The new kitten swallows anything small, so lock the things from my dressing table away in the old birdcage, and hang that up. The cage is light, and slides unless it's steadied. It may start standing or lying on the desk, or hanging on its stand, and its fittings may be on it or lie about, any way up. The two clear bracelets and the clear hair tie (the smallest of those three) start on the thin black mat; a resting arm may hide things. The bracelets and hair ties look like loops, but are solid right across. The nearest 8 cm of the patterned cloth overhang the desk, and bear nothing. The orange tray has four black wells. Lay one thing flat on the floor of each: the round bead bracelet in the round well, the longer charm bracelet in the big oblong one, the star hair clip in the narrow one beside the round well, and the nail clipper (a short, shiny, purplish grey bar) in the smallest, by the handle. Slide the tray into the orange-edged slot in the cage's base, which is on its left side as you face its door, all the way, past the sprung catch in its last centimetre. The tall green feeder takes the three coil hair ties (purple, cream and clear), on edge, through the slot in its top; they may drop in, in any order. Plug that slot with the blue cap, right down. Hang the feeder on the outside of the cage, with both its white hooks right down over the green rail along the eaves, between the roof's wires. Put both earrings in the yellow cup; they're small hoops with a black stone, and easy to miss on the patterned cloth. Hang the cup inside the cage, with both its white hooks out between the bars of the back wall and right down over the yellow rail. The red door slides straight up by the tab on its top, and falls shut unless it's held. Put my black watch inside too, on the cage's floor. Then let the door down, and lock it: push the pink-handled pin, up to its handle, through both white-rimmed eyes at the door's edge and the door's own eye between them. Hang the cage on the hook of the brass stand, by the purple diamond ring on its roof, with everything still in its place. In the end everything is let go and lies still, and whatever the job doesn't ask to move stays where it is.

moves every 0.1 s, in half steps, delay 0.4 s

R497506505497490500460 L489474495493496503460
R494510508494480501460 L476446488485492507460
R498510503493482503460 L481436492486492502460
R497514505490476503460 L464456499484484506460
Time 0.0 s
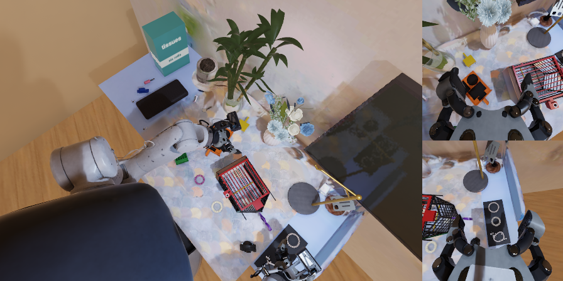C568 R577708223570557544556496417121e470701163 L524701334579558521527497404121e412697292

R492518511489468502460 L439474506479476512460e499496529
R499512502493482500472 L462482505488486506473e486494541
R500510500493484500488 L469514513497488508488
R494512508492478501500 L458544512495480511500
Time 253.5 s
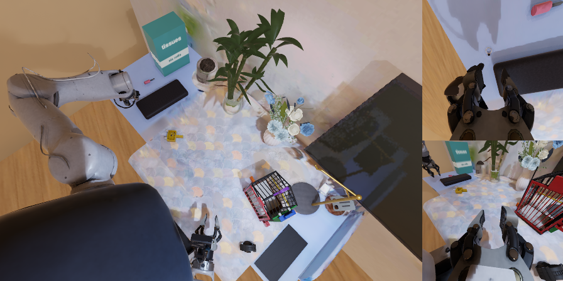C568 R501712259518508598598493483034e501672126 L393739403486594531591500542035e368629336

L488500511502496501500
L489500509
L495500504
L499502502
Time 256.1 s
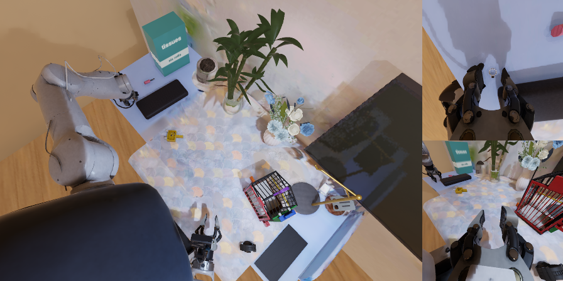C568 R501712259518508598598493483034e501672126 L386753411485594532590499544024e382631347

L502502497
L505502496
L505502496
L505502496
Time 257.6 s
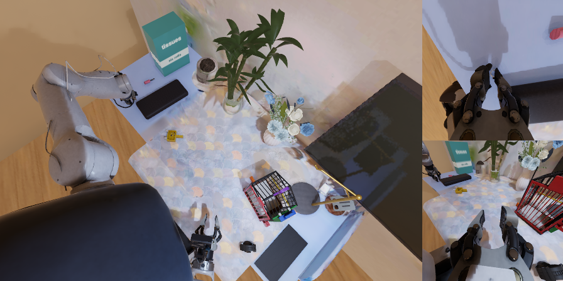C568 R501712259518508598598493483034e501672126 L386752412485593532590499544005e381631347

L502482497478500490500
L500478503478500490500
L501480506480500491500
L498488506491500496500
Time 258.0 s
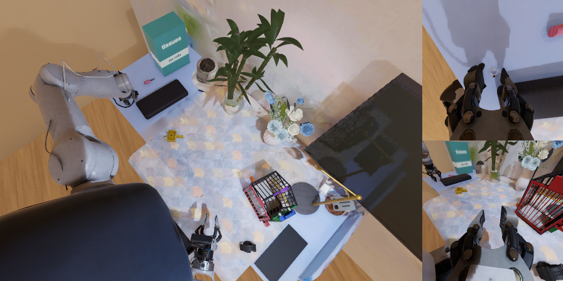C568 R501712259518508598598493483034e501672126 L387751410488596527590499544036e381631347

L494496505
hold
hold
hold
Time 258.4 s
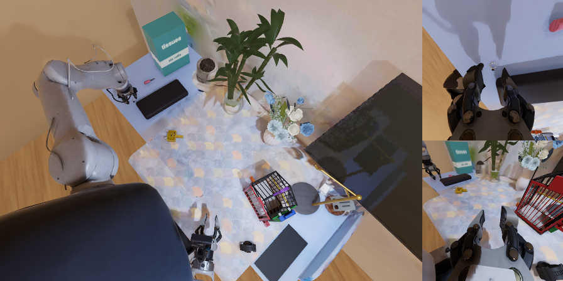C568 R501712259518508598598493483034e501672126 L387747410494599514590499544036e384630349

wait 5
L502504501
L500510503498498499500
L501508506
L494506508500500503500
L497508508502498501500
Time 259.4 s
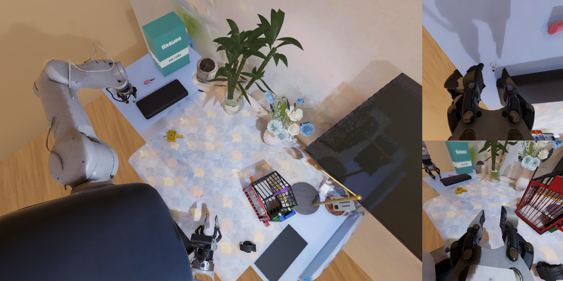C568 R501712259518508598598493483034e501672126 L387747410494599514590499545036e385629349

L502508504
L517508504
L509504504
L500508503
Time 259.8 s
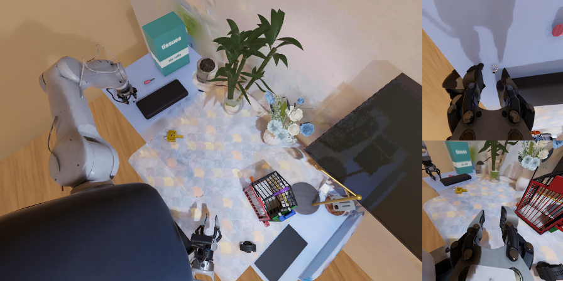C568 R501712259518508598598493483034e501672126 L386749411493599513589500546036e389629352

L502510501
L503508502
L503506502
L502508501
